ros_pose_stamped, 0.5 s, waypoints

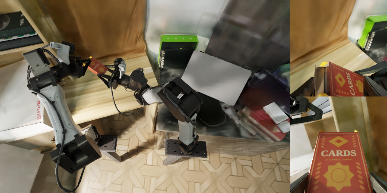R 288 195 225, 31 94 15, 94 -27 -23, 62. L 282 264 307, 83 -37 -40, -33 -93 17, 51. Camera -153 -23 848, 46 2 -89, 6 -100 1
right_pose: {position: {x: 0.2885, y: 0.1949, z: 0.2252}, orientation: {x: -0.568, y: -0.320, z: -0.558, w: 0.514}}
right_gripper: {position: 0.0624}
left_pose: {position: {x: 0.2820, y: 0.2637, z: 0.3074}, orientation: {x: 0.832, y: -0.100, z: 0.521, w: 0.162}}
left_gripper: {position: 0.0510}

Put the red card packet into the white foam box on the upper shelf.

right_pose: {position: {x: 0.2982, y: 0.2379, z: 0.3205}, orientation: {x: -0.562, y: -0.131, z: -0.658, w: 0.483}}
right_gripper: {position: 0.0401}
left_pose: {position: {x: 0.2730, y: 0.2912, z: 0.3721}, orientation: {x: 0.768, y: 0.031, z: 0.598, w: 0.227}}
left_gripper: {position: 0.0522}
